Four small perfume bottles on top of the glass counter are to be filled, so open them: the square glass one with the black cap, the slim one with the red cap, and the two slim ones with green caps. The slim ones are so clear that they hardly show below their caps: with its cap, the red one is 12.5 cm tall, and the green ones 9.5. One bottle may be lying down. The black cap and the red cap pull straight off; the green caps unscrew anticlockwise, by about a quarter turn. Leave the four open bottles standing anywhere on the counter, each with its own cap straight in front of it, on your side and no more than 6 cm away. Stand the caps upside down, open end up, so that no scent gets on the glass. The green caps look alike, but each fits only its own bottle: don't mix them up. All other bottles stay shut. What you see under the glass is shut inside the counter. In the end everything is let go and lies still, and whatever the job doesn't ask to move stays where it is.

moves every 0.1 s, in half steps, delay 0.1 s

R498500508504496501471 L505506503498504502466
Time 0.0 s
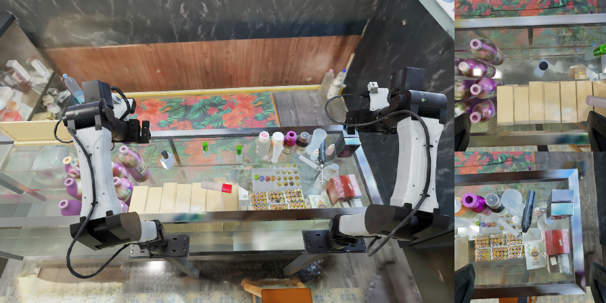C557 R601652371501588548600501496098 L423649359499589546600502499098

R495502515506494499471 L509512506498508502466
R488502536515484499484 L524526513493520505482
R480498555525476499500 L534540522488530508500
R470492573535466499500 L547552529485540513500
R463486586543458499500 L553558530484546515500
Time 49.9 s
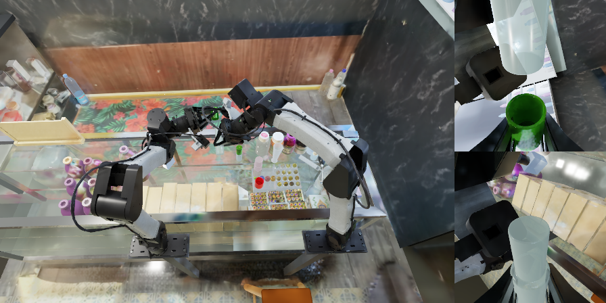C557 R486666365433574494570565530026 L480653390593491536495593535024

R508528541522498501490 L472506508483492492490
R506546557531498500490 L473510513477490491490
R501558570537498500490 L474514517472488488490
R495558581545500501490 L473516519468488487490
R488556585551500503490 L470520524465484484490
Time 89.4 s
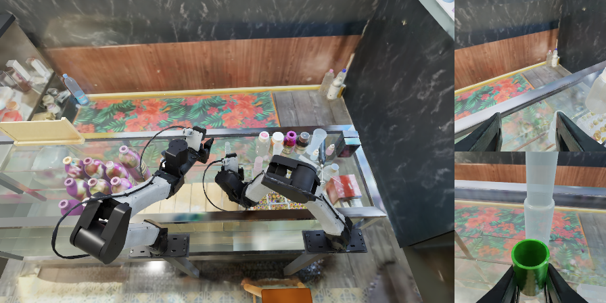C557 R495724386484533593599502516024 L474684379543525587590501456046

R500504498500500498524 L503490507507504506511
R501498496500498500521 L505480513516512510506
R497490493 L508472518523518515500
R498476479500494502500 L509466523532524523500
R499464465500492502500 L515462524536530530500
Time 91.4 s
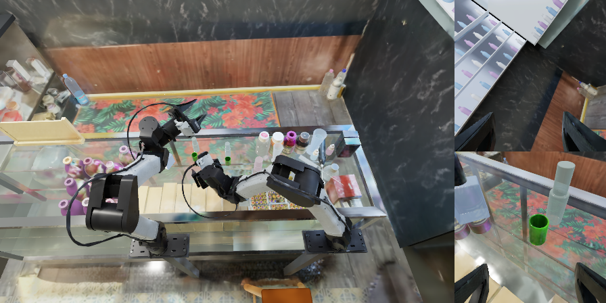C557 R464716377446542573580500560074 L468655394576487564544583465056

R388446498517452526500 L495504497540514531500
R403442495518458529500 L497512497531510527500
R415438494518464530500 L498518500526508524500
R423434498518470532500 L498520500521506519500
R428428501518474532500 L495524505517506516500
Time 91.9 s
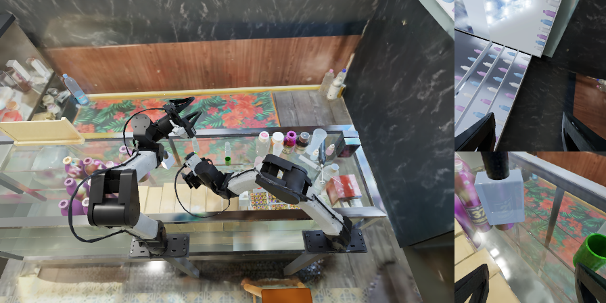C557 R449721377431542558564499577074 L465651393583484554527595488056

R436426503518478532500 L495526505511504515500
R442424502518482532500 L496526507510502512500
R451422502516486532500 L498524508504502509500
R453424502516488530500 L498524510504500509500
R454424504516488530500 L496526511502500509500
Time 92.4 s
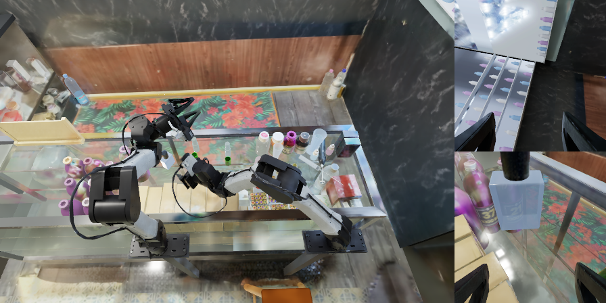C557 R445723377427540554559499580074 L464650393585483549521598496056

R452428506516490530500 L494528511504500509500
R456428507514490530500 L496530511500500508500
R460426506514492530500 L497530512497500505500
R464422505514492530500 L499528512495498503500
R467420503514494530500 L499528514493498503500
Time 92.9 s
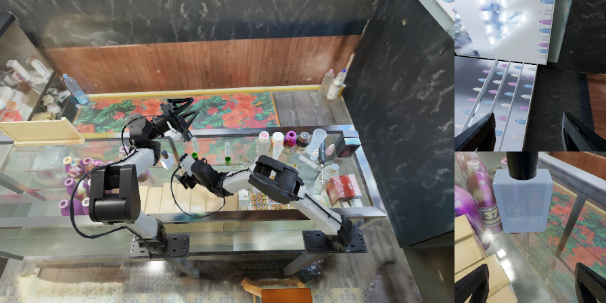C557 R442724377425540553558499582074 L464649392587484547518598502056

R467420503514494530500 L497530516491496502500
R467420503514494530500 L497532516489496502500
R471424504513494527500 L497528514490498500500
R477438503511496525500 L497524512490498500500
R485452501508496518500 L498518508492498500500
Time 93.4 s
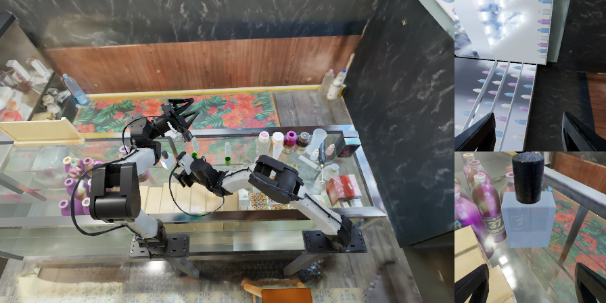C557 R440719377422534553556500583074 L464651393587484547516599502056

R489462502507498514500 L499510504494498499500
R493472503506500511500 L500504502
R496480501503500507500
R498488502
R500496500
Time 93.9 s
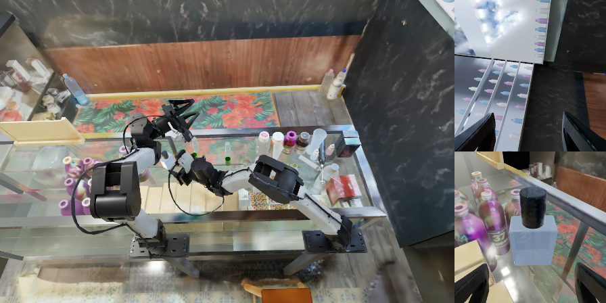C557 R438714378419527553555502584074 L464653394587486548516599500056

hold
hold
hold
hold
hold
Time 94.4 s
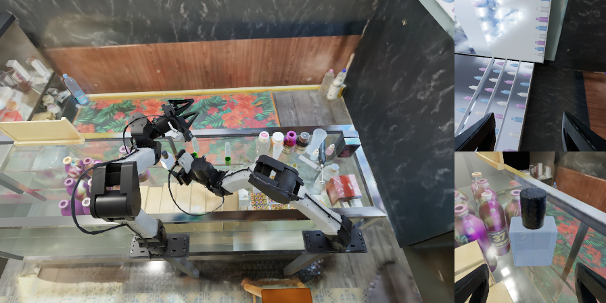C557 R438714378419527553555502584074 L463653394586486549516599500056

R495500505 L507502495498502500500
R490502510 L516502491498506500500
R475512519 L536502483498512500500
R467534528 L553502475498516500500
R464564533496498491500 L572502462498524500500
R466590534493498484500 L579502458498526500500
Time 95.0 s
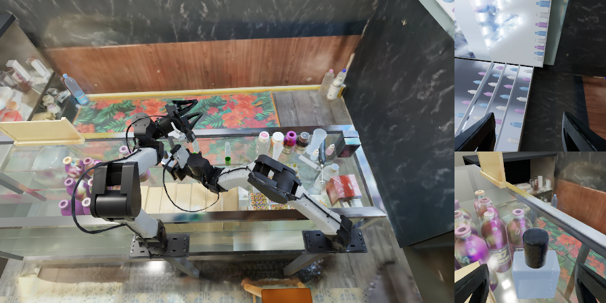C557 R432707381417519553555503584074 L468653393588486544517599499056

R472592527492500482500 L580502452498528500500
R477584520492500482500 L579502447500528500500
R488568508493500484500 L578502443500528500500
R497558503493500484500 L576502441500528500500
R504556499493500486500 L574500440500528500500
